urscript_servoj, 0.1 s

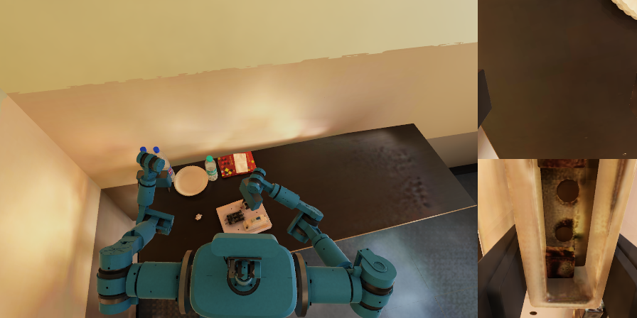R joints 149 -107 29 66 53 -101 -49, 430 -17 57, -8 16 -98, -88 -47 0, 30. L joints -124 -89 105 -111 -15 142 -25, 464 423 145, 0 0 -100, 2 -100 0, 72. Camera -113 15 1344, 54 1 -84, 3 -100 0
servoj([2.5966, -1.8605, 0.5069, 1.1593, 0.9301, -1.7614, -0.8493]) # right
rq_move(149) # right
servoj([-2.1662, -1.5500, 1.8291, -1.9297, -0.2660, 2.4865, -0.4397]) # left
rq_move(0) # left

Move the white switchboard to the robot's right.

servoj([2.5966, -1.8603, 0.5074, 1.1593, 0.9316, -1.7619, -0.8508]) # right
rq_move(255) # right
